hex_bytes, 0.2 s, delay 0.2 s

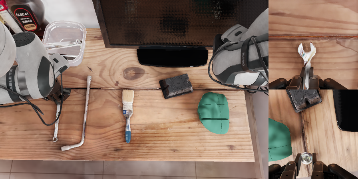R 329 769 304, 1 100 -1, 14 0 99, 24. L -299 863 234, -1 98 -22, 100 1 -1, 11. Camera 884, 0 95 31, 100 0 0

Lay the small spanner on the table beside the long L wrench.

800800800800800800FFF7FD8078007F680F807B4B
